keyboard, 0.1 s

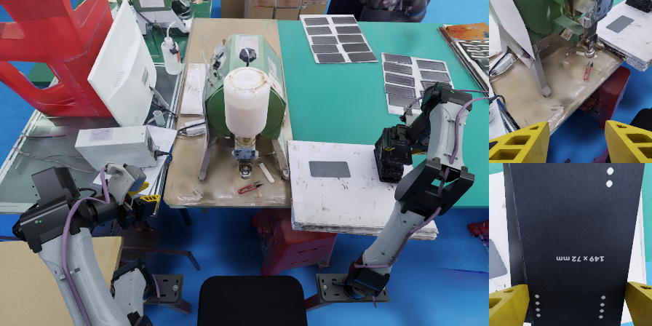R 532 676 507, 8 99 12, 97 -5 -22, 71. L -213 562 282, 61 50 62, 71 -1 -70, 43. Camera 868, 2 84 55, 100 -2 0

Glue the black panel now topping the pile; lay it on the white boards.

R> r2 x7 L> x1
